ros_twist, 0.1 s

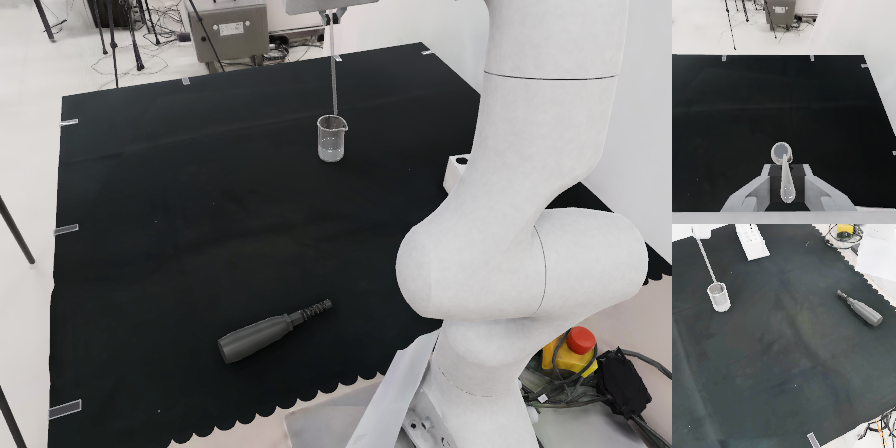R 707 -41 345, 29 -5 -95, -4 -100 5, 7. Camera -240 299 750, 66 -25 -71, -34 -94 2

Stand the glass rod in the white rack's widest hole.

twist: {linear: {x: -0.178, y: -0.161, z: 0.039}, angular: {x: 0.07, y: -0.10, z: -0.26}}
gripper: {position: 0.000}
